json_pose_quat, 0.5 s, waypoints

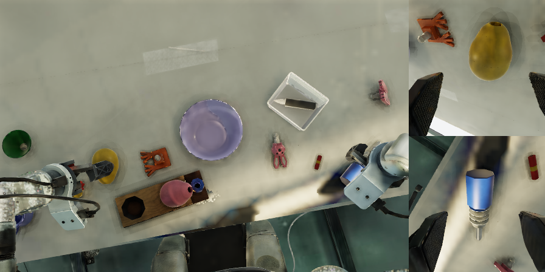R 193 -313 75, 1 0 -100, 78 63 1, 67. L 273 218 79, 29 -39 -87, 4 92 -39, 77. Camera 146 16 822, 21 -3 -98, -16 -99 0
{"right": {"position": [0.193, -0.313, 0.075], "rotation": [0.004, 0.432, 0.902, 0.002], "gripper": 0.067}, "left": {"position": [0.273, 0.218, 0.079], "rotation": [0.147, -0.010, 0.968, -0.202], "gripper": 0.077}}

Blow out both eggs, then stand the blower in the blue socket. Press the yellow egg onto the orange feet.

{"right": {"position": [0.186, -0.313, 0.070], "rotation": [-0.009, 0.439, 0.898, -0.003], "gripper": 0.068}, "left": {"position": [0.274, 0.219, 0.074], "rotation": [0.175, -0.007, 0.964, -0.202], "gripper": 0.078}}
